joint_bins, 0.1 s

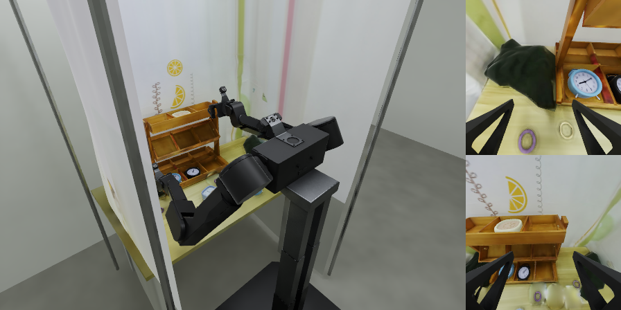R joints -57 21 51 -102 -11 -57 76, 691 -149 436, 93 -11 -35, -12 -99 -1, 99. L joints 31 -16 -26 67 26 14 -38, 732 224 110, 79 -2 -61, -3 -100 0, 97. Torso joints 40. Base. Camera -350 650 1045, 62 -54 -56, -65 -76 0

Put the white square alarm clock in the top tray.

136 133 131 114 130 126 123 255 128 128 128 128 128 128 128 249 128 128 128 128
